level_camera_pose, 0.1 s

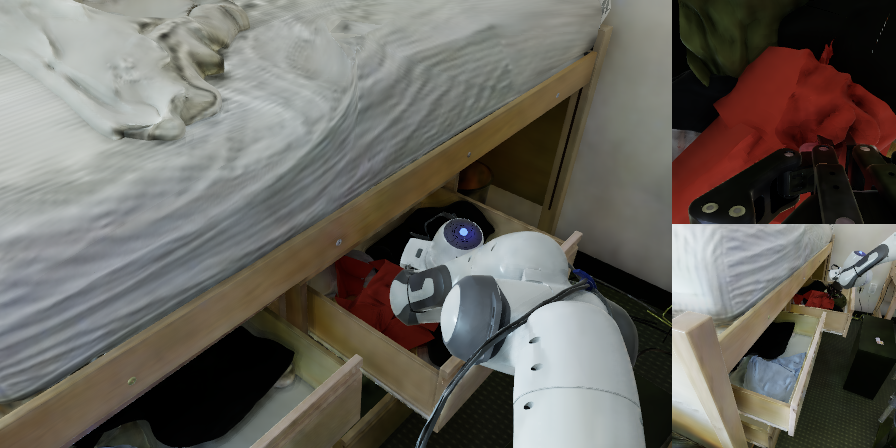R 212 957 988, -4 90 44, 34 43 -84, 10. Camera 535, 0 60 80, 100 0 0
R553739497496590544534543416010

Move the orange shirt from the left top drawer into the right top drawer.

R554743490498592539536537414000
